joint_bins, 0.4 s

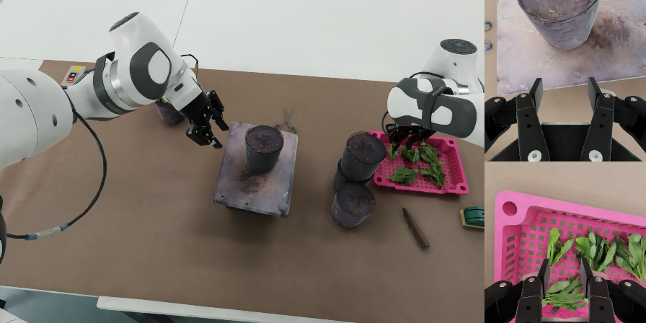R joints 9 17 -8 -111 1 128 -7, 610 -390 56, -1 -4 -100, 15 -99 4, 36. L joints -22 3 -2 -117 -35 121 99, 513 113 170, -9 -49 -87, -98 19 0, 55. Camera -10 5 864, 54 6 -84, 9 -100 -1

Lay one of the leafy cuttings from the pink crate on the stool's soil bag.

127 129 128 128 129 128 127 104 128 128 128 128 128 128 128 162
